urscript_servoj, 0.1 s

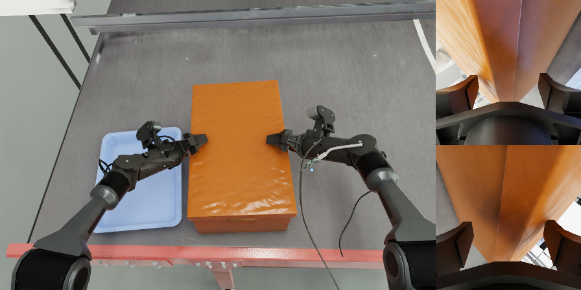R joints 3 100 -71 65 46 -35, 432 -130 152, 48 67 -57, -16 71 69, 85. L joints -10 95 -61 -77 28 34, 430 114 149, 62 -56 -54, -1 69 -73, 85. Camera 0 -16 867, 51 7 -85, 2 -100 -7
servoj([0.0477, 1.7408, -1.2310, 1.1351, 0.8075, -0.6112]) # right
rq_move(0) # right
servoj([-0.1831, 1.6571, -1.0587, -1.3422, 0.4885, 0.5922]) # left
rq_move(0) # left

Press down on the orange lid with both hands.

servoj([0.0538, 1.7435, -1.2520, 1.1253, 0.8063, -0.5933]) # right
servoj([-0.1919, 1.6528, -1.0783, -1.3087, 0.4976, 0.5303]) # left
